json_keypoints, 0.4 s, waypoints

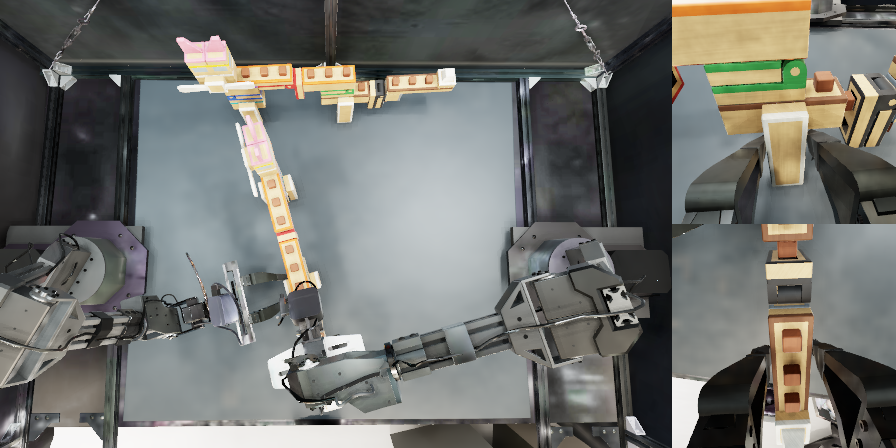R -144 15 111, 0 0 -100, 26 -97 0, 31. L -33 79 64, 27 -95 -18, -96 -27 0, 31. Camera 0 0 850, 11 -2 -99, 0 -100 2
{"right": {"points": [-144.0, 15.1, 231.1, -150.7, 39.9, 111.2, -137.5, -9.1, 111.1]}, "left": {"points": [-65.8, 192.7, 86.0, -57.9, 72.3, 63.9, -8.8, 86.3, 64.1]}}

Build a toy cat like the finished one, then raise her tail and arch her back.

{"right": {"points": [-139.6, 16.1, 230.4, -142.3, 26.0, 110.4, -137.1, 6.7, 110.4]}, "left": {"points": [-65.7, 192.8, 86.1, -42.8, 76.7, 64.0, -23.6, 82.2, 64.1]}}
